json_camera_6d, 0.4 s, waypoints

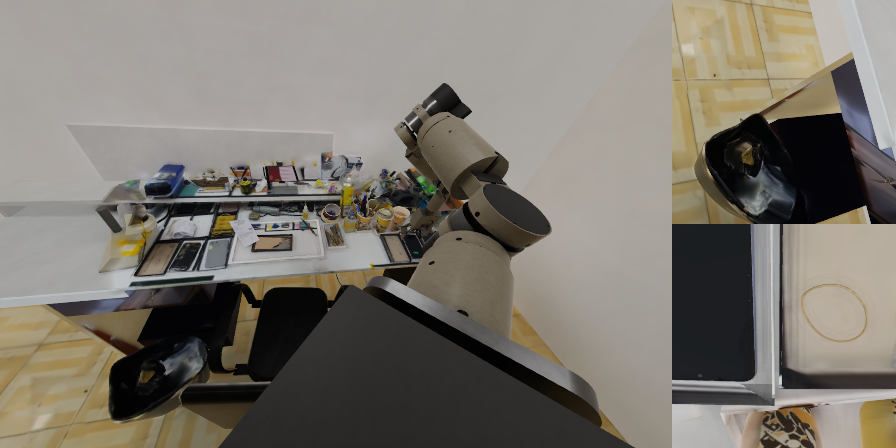R 327 61 937, -11 59 80, -99 1 -14, 75. L -618 309 20, -70 11 71, 13 -95 27, 76. Base. Head -54 43. Camera 713, 9 -76 -65
{"right": {"position": [0.327, 0.061, 0.937], "rotation": [0.095, 0.810, -0.579, -0.990, 0.015, -0.142], "gripper": 0.075}, "left": {"position": [-0.618, 0.309, 0.020], "rotation": [-0.706, -0.286, -0.648, 0.134, -0.952, 0.274], "gripper": 0.076}, "base": [0.000, 0.000, 0.000], "head": [-0.949, 0.750]}

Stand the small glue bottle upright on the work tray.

{"right": {"position": [0.208, 0.040, 0.906], "rotation": [0.146, 0.831, -0.537, -0.980, 0.048, -0.192], "gripper": 0.075}, "left": {"position": [-0.618, 0.310, 0.020], "rotation": [-0.705, -0.285, -0.649, 0.133, -0.952, 0.274], "gripper": 0.076}, "base": [0.000, 0.000, 0.000], "head": [-0.948, 0.750]}
